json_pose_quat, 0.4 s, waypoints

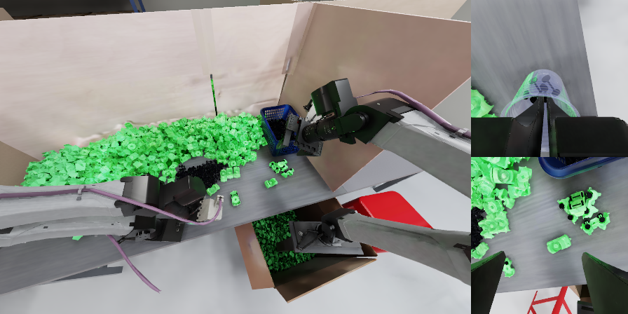R 250 -184 199, 55 24 -80, -8 -94 -34, 87. L 43 158 41, 1 -37 -93, -100 0 -1, 3. Camera -75 -1 569, 61 3 -79, 3 -100 -2
{"right": {"position": [0.250, -0.184, 0.199], "rotation": [0.152, -0.944, 0.089, -0.277], "gripper": 0.087}, "left": {"position": [0.043, 0.158, 0.041], "rotation": [0.131, 0.693, -0.695, 0.138], "gripper": 0.003}}

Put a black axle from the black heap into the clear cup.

{"right": {"rotation": [0.153, -0.944, 0.090, -0.277]}, "left": {"position": [0.044, 0.158, 0.041], "rotation": [0.131, 0.693, -0.695, 0.139], "gripper": 0.015}}
